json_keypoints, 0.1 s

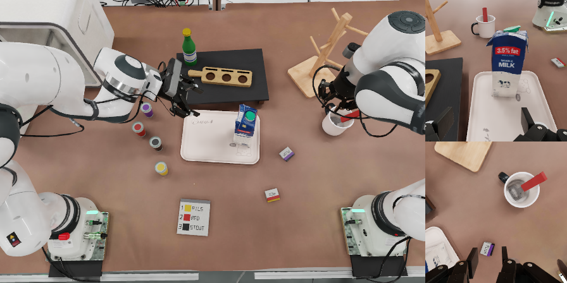R 308 -335 263, 0 0 -100, -49 -87 0, 36. L 370 78 177, -12 -78 -61, -99 13 3, 88. Camera -96 26 1037, 35 1 -94, -1 -100 -2
{"right": {"points": [308.1, -335.3, 383.2, 321.9, -311.1, 263.3, 294.6, -359.4, 263.2]}, "left": {"points": [384.6, 171.9, 249.9, 317.1, 84.9, 178.1, 423.7, 70.9, 175.2]}}

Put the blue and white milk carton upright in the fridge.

{"right": {"points": [308.2, -335.4, 383.2, 322.1, -311.1, 263.2, 294.7, -359.5, 263.2]}, "left": {"points": [370.7, 133.5, 234.1, 304.4, 46.4, 161.1, 410.9, 31.7, 161.2]}}
